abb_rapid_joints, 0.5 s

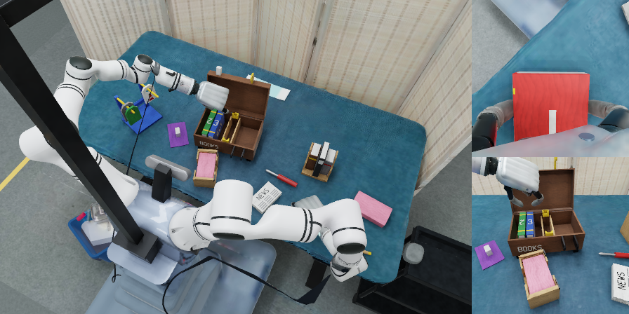R joints 23 -74 -15 -60 -113 68 4, 257 -369 22, -13 12 -98, 71 70 -1, 76, tips -5 79 139, -13 143 153, -15 87 76, -34 78 72, -51 80 66. L joints -58 -85 -39 -52 2 -42 142, 487 66 154, 17 -1 -99, 8 -100 2, 28, tips 2 92 123, 21 119 149, 21 87 84, 37 78 73, 54 80 67. Camera -237 -341 1155, 48 22 -85, 42 -91 1
T_ROB_R: MoveAbsJ [22.9,-74.5,-15.1,-60.2,-112.8,68.3,4.1], vmax, fine, tool0;
T_ROB_R: g_MoveTo 75.5;
T_ROB_R: Set_thumb [-4.6,78.7,138.6];
T_ROB_R: Set_index [-13.1,142.6,153.0];
T_ROB_R: Set_middle [-15.4,86.7,76.4];
T_ROB_R: Set_ring [-34.2,78.5,72.5];
T_ROB_R: Set_little [-51.5,80.4,66.3];
T_ROB_L: MoveAbsJ [-58.5,-85.2,-38.5,-51.9,2.4,-42.2,141.5], vmax, fine, tool0;
T_ROB_L: g_MoveTo 27.7;
T_ROB_L: Set_thumb [1.9,92.1,123.3];
T_ROB_L: Set_index [20.8,119.5,149.0];
T_ROB_L: Set_middle [21.2,86.7,83.8];
T_ROB_L: Set_ring [37.0,77.7,72.6];
T_ROB_L: Set_little [54.3,79.9,67.2];

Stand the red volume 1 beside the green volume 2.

T_ROB_R: MoveAbsJ [23.4,-65.8,-12.6,-71.6,-109.4,71.5,9.1], vmax, fine, tool0;
T_ROB_R: g_MoveTo 28.0;
T_ROB_R: Set_index [-13.1,142.5,153.0];
T_ROB_R: Set_ring [-34.2,78.5,72.4];
T_ROB_L: MoveAbsJ [-57.5,-93.3,-45.1,-23.8,-0.4,-74.3,154.9], vmax, fine, tool0;
T_ROB_L: g_MoveTo 39.3;
T_ROB_L: Set_thumb [2.2,91.3,124.5];
T_ROB_L: Set_index [20.7,121.0,149.4];
